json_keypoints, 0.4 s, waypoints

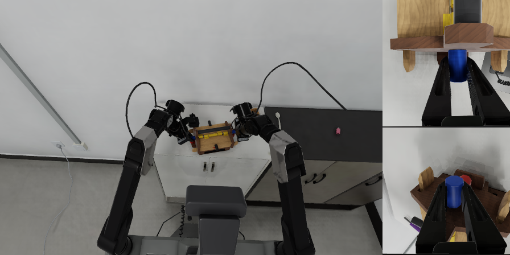R 478 -148 78, 47 10 -88, -86 -18 -48, 17. L 434 64 74, 11 -58 -81, -97 -22 2, 18. Camera -84 50 927, 56 2 -83, 3 -100 0
{"right": {"points": [421.4, -159.7, 183.1, 493.9, -144.4, 86.8, 461.8, -151.2, 68.9]}, "left": {"points": [420.7, 133.5, 171.0, 416.0, 59.9, 74.5, 452.7, 68.2, 73.6]}}

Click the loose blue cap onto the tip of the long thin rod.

{"right": {"points": [417.7, -148.4, 182.9, 482.6, -133.9, 82.4, 465.4, -137.6, 72.8]}, "left": {"points": [421.8, 128.3, 170.9, 423.0, 55.9, 74.4, 448.1, 61.6, 73.8]}}
